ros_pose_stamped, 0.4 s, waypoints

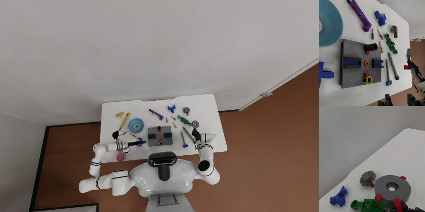R 302 -325 103, 85 -3 -52, -32 -81 -48, 12. L 216 146 267, 12 -74 -66, 0 -67 75, 34. Camera 74 11 1396, 36 -2 -93, -10 -100 -1
right_pose: {position: {x: 0.3024, y: -0.3247, z: 0.1031}, orientation: {x: -0.828, y: 0.272, z: -0.470, w: 0.138}}
right_gripper: {position: 0.0119}
left_pose: {position: {x: 0.2157, y: 0.1462, z: 0.2666}, orientation: {x: 0.911, y: 0.025, z: 0.053, w: 0.408}}
left_gripper: {position: 0.0342}

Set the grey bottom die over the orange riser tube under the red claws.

right_pose: {position: {x: 0.2844, y: -0.2460, z: 0.1306}, orientation: {x: -0.764, y: 0.307, z: -0.458, w: 0.337}}
right_gripper: {position: 0.0000}
left_pose: {position: {x: 0.1816, y: 0.0629, z: 0.2143}, orientation: {x: 0.806, y: 0.043, z: 0.050, w: 0.588}}
left_gripper: {position: 0.0337}
